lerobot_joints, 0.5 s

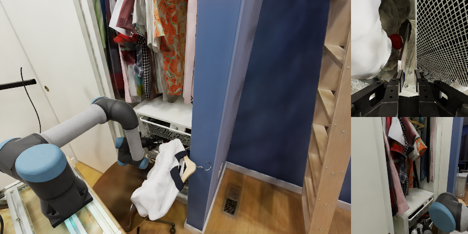R joints -160 5 83 -246 -139 -82, 609 167 -202, 83 -50 -24, 29 1 96, 20. Camera 24 -549 636, 60 57 -56, 68 -73 -1
{"j1.pos": -159.9, "j2.pos": 4.7, "j3.pos": 82.7, "j4.pos": -245.5, "j5.pos": -138.9, "j6.pos": -82.2, "grip.pos": 24}

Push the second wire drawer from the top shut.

{"j1.pos": -157.3, "j2.pos": 4.3, "j3.pos": 86.3, "j4.pos": -247.6, "j5.pos": -141.2, "j6.pos": -80.7, "grip.pos": 5}
